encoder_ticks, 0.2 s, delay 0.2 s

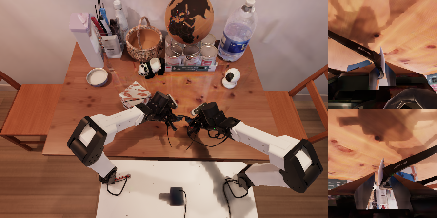R joints 38 78 41 -14 -6 -1, 252 -67 104, 41 50 -77, -69 72 10, 26. L joints -41 91 54 -15 19 13, 268 9 102, 25 -60 -76, 87 49 -10, 9. Camera -138 40 942, 48 3 -88, 4 -100 -1
2476,2939,2514,1891,1980,2038,26,1581,3080,2661,1872,2259,2192,9

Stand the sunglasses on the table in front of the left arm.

2450,2827,2540,1753,1967,2022,35,1592,3037,2621,1875,2244,2170,0
